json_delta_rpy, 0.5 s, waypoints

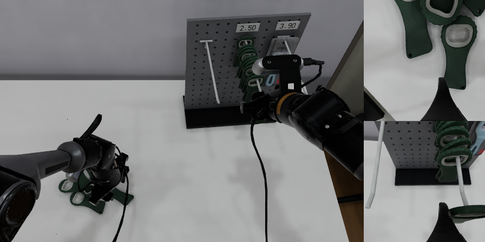R 381 -166 331, 66 5 -75, 7 -100 0, 45. L 287 196 63, -1 0 -100, 89 -46 -1, 49. Camera 7 23 844, 53 -1 -84, -1 -100 1

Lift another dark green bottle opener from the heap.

{"right": {"position": {"x": 26.1, "y": 3.9, "z": -10.2}, "rotation": {"roll": 0.3, "pitch": -0.7, "yaw": 0.4}, "grip": 0.32}, "left": {"position": {"x": -1.5, "y": -2.0, "z": -49.2}, "rotation": {"roll": -0.1, "pitch": 0.2, "yaw": 0.5}, "grip": 0.48}}
